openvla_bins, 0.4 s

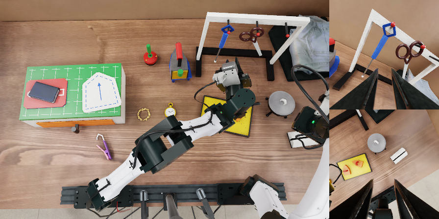R 407 46 683, 19 3 98, 85 50 -18, 42. L 231 -162 802, 3 -95 32, 85 -14 -50, 27. Camera 903, 0 -32 -95

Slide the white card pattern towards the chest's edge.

128 128 128 128 128 128 113 92 138 128 102 125 136 54
